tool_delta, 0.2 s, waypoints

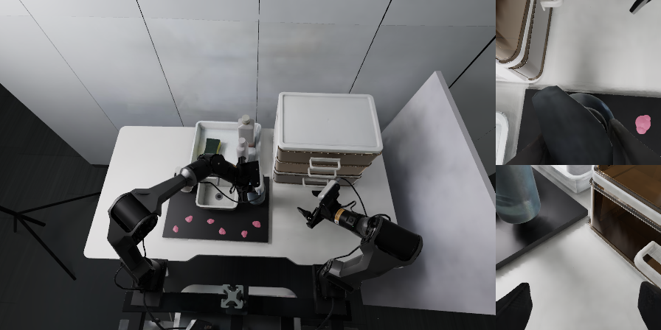R 205 949 334, -61 56 56, 68 -1 74, 81. L 15 882 372, 58 81 3, 4 1 -100, 36. Camera 1047, -1 89 46, 100 1 0

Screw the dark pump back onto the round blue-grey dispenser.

R500499500500500500501 L484499516499498499464
